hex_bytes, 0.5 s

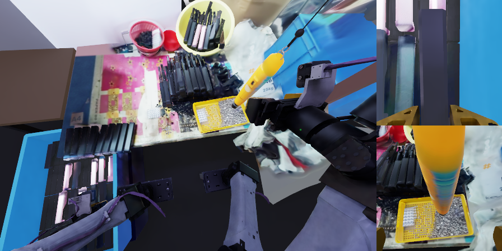R 229 262 175, -11 54 83, 99 -1 14, 93. L -336 677 -127, 0 90 43, 97 -10 23, 22. Camera 565, 7 93 35, 100 -8 0

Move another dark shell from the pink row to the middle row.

80080080080080080000078972E8388A27C383CE15
